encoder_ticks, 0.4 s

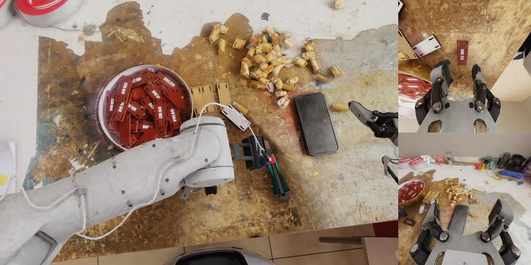R joints -86 -76 121 -126 -48 -26 59, 462 -341 225, 93 27 -24, 27 -96 -3, 120. L joints 13 -76 -7 -91 22 -14 -87, 368 -11 55, 3 -6 -100, -100 -4 -3, 47. Camera 239 27 820, 29 -3 -96, -12 -99 0
1073,1184,3422,609,1505,1754,2723,120,2191,1188,1963,1017,2299,1889,1062,47

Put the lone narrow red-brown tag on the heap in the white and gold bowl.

1073,1184,3422,609,1505,1754,2723,120,2170,1126,2029,1103,2279,1865,1091,47
